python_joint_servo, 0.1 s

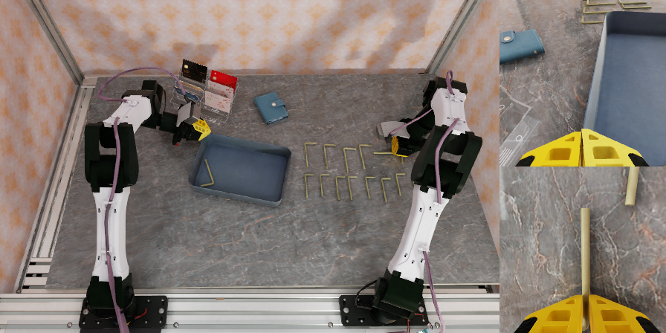R joints -20 147 131 -83 -14 -111, 442 -425 13, -8 28 -96, 100 1 -8, 4. L joints 1 148 118 -57 67 88, 487 132 55, -1 -92 -39, -100 3 -3, 0. Camera -149 9 952, 50 0 -87, -1 -100 0
right.servo_j([-0.355, 2.573, 2.282, -1.444, -0.243, -1.945])
right.gripper.move(0.004)
left.servo_j([0.017, 2.575, 2.052, -0.988, 1.176, 1.538])
left.gripper.move(0.000)

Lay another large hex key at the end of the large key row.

right.servo_j([-0.350, 2.570, 2.269, -1.451, -0.251, -1.953])
right.gripper.move(0.000)
left.servo_j([0.010, 2.617, 2.048, -0.985, 1.142, 1.544])
